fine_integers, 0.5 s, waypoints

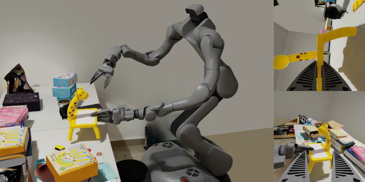R 627 -67 273, 57 71 -41, 82 -53 24, 82. L 697 80 124, 97 -25 -3, -6 -11 -99, 14. Base. Camera 1019 1694 881, -33 -88 -34, -94 35 0
62719,-6720,27279,-20006,-12993,-14728,8214,69687,8044,12427,-12026,13704,-14612,1351,0,0,0

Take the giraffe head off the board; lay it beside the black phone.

66282,1302,26431,-18680,-15899,-13995,8185,62329,9345,15242,-14887,14422,-19406,0,0,-4,-9
